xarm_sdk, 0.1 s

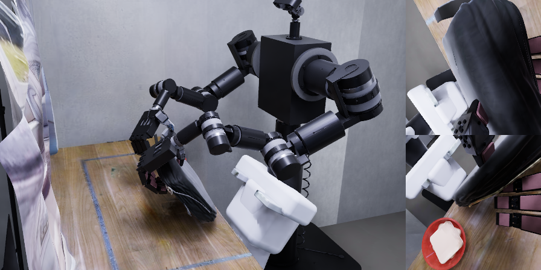R 571 -67 193, -25 89 -37, 50 -22 -84, 50, tips -27 91 162, -23 149 175, -33 163 145, -30 183 119. L 619 213 216, -22 -89 -39, -49 -24 84, 52, tips -37 -93 156, -4 -167 176, -17 -179 144, -30 -192 114. Camera 1022 1682 915, -32 -88 -34, -94 34 0
right.set_servo_cartesian([571.0, -67.2, 193.5, -114.0, -22.9, 25.3])
right.set_gripper_position(364)
right.move_thumb(-26.7, 90.8, 161.5)
right.move_index(-22.5, 148.8, 175.2)
right.move_middle(-32.8, 163.5, 144.9)
right.move_ring(-30.5, 183.4, 118.8)
left.set_servo_cartesian([619.0, 213.1, 215.8, 115.0, -22.8, -24.3])
left.set_gripper_position(362)
left.move_thumb(-36.8, -93.3, 156.1)
left.move_index(-3.8, -167.5, 176.1)
left.move_middle(-17.4, -179.2, 144.0)
left.move_ring(-29.7, -191.6, 113.5)

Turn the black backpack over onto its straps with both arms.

right.set_servo_cartesian([597.6, -69.0, 180.4, -114.8, -24.8, 25.7])
right.set_gripper_position(386)
right.move_thumb(-25.9, 90.6, 162.6)
right.move_index(-24.0, 149.4, 175.9)
right.move_middle(-31.2, 167.3, 148.1)
right.move_ring(-28.7, 187.3, 121.8)
left.set_servo_cartesian([646.6, 211.8, 200.5, 116.0, -24.6, -24.7])
left.set_gripper_position(346)
left.move_thumb(-36.0, -94.2, 154.8)
left.move_index(-6.0, -167.7, 176.6)
left.move_middle(-18.7, -179.7, 144.6)
left.move_ring(-31.2, -193.9, 115.5)
